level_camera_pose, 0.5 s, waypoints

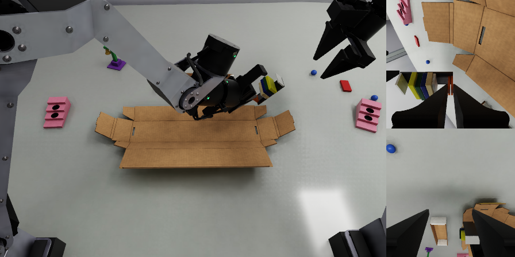R 292 352 465, -38 93 4, -5 2 -100, 64. L 136 408 422, 69 55 48, -62 79 0, 7. Camera 471, 0 78 62, 100 0 0
R573588366462593504495502400064 L534602355569555548438579500007

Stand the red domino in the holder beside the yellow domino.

R587594372478597503491501400064 L534602355569554548439579500000
